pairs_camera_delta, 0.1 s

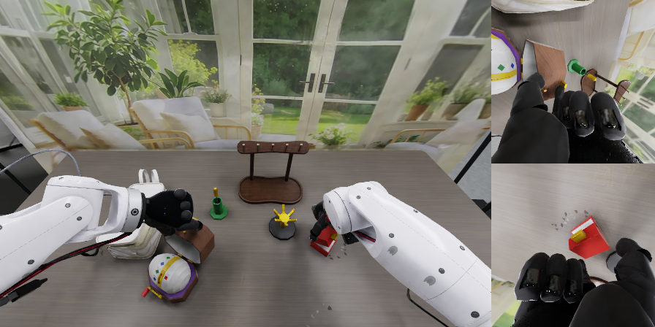R 226 193 603, -13 89 44, -43 35 -83, 75, tips -48 -105 209, -34 -199 206, -10 -118 108, 4 -116 107, 15 -113 96. L -162 155 537, -12 63 77, 89 -28 37, 34, tips -20 138 198, -7 167 188, -8 128 111, 4 125 96, 20 119 86. Camera 616, 0 -73 -68

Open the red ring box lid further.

R: position x=+1 y=+1 z=-1 rotation rx=+3.0 ry=+0.6 rz=+2.0 grip=+3 thumb thumb_x=+1 thumb_y=+0 thumb_z=+0 index index_x=+1 index_y=+1 index_z=+0 | L: position x=+0 y=-7 z=-7 rotation rx=-0.1 ry=-0.1 rz=-0.7 grip=+3 thumb thumb_x=+0 thumb_y=+0 thumb_z=+0 index index_x=+0 index_y=-1 index_z=+0
